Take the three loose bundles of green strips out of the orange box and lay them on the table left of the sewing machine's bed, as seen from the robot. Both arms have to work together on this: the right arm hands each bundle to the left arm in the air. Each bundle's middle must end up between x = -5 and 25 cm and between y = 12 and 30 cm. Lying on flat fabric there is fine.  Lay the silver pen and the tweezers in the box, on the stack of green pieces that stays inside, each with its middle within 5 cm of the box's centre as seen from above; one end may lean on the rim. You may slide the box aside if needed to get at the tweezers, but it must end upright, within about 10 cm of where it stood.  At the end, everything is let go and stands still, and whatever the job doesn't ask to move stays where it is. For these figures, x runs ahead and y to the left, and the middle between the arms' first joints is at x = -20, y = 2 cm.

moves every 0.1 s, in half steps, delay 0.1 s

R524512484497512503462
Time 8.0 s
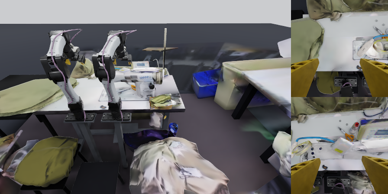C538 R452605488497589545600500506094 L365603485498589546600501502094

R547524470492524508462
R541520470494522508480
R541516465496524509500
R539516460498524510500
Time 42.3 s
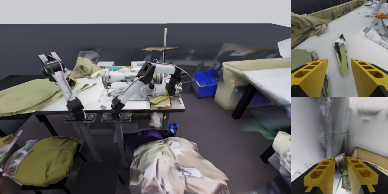C538 R545670476489599511525513404025 L338654505556556561574500432052

L501506498
L501506498
L501506498
L501506498
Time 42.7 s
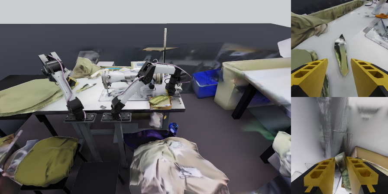C538 R544670476489599510525513404025 L338654505556556561574500432052

L501506498
L501506498
R504500502500500500483 L501506498
R504500502500500500483 L501506498
R506500502502500501492 L501506498
R507502505 L501506498
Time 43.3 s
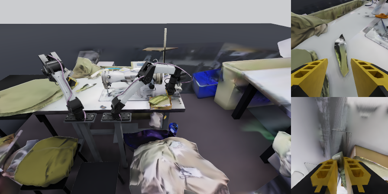C538 R544669475488599510525512404011 L338654505556556561574500432052

R505506504 L501506498
R502512501 L501506498
R500514500 L501504498
R498514499
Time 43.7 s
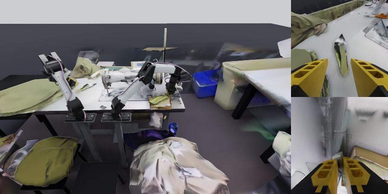C538 R545669475489599510525512404011 L339655505556556561574500433052

R500508500
hold
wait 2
R496470494 L523496482497502503500
R493442486501502498500 L545490465496506505500
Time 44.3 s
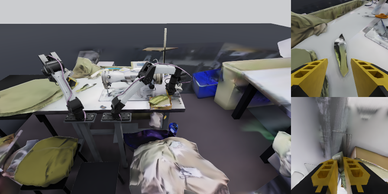C538 R544670475488599509526512404010 L339656504557556560574498433052

R493442486 L544484469498506506500
R493426480505502493500 L547464470503508512500
R494410473510502487500 L552458470505510515500
R497412477510502487500 L548468473503510512500
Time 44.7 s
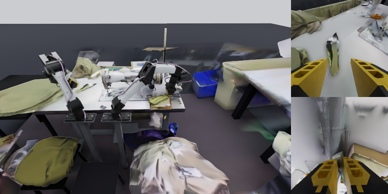C538 R543666473487599509525512404010 L347655497558558558573495432052

R477414477514504488500 L553468472503512512500
R458428480518504494500 L558472466504512510500
R456448486514502497500 L552476470502512510500
R451450488515502495500 L555470467502512510500
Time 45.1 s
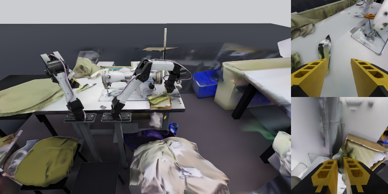C538 R538658469486598513523516404010 L355652491559559555570497429052

R445454487513504495500 L558470466502512510500
R450460490510504496500 L550478469501510509500
R449456492508504492500 L556474465502512510500
R444460494506506492500 L557474463502512510500
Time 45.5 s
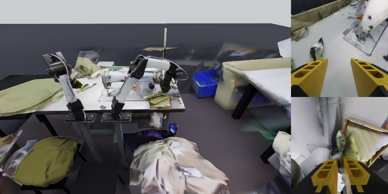C538 R530655466485598516523519405010 L363648487560560554567499426052

R447468491503506493500 L551480467501510509500
R441464495503508493500 L554476464501510509500
R435466501502508490500 L556478461501510509500
R443472502501506492500 L547484466499508506500
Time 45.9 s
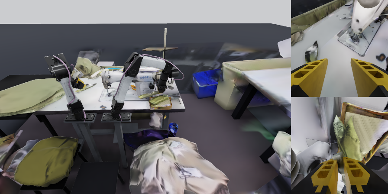C538 R520653463485598516521519404010 L371646481561561551563502422052

R436470501501508492500 L551480461499508506500
R435472499501508492500 L556480461499510506500
R441478497501508494500 L550484465499508506500
R434474496501508494500 L552482464501508507500
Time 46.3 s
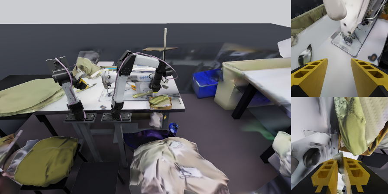C538 R509651463485598515520518404010 L380643475562562548559504419052

R430474496501510492500 L553482462499508508500
R438480493501510494500 L547486466499506506500
R433478493502510494500 L548482464499508506500
R431480493502510494500 L552484464499508506500
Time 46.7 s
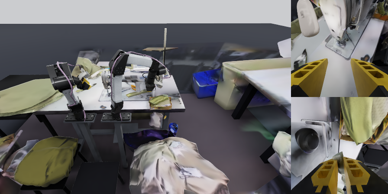C538 R499649463486598516518518403010 L387640470563563547555507417052

R439486491502508496500 L546488469499508506500
R431484493502508496500 L546484468501506507500
R428484491502510496500 L548482468501508507500
R437488491501508498500 L541486474501506507500
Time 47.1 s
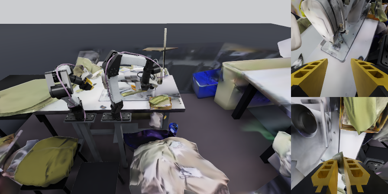C538 R489648461486598516517518403010 L396638465565564542548509413052

R431486488501510498500 L544482473501508507500
R427486487501510498500 L548482473502508505500
R434492487501510498500 L539486480502506505500
R429488487501510498500 L541482480507506505500
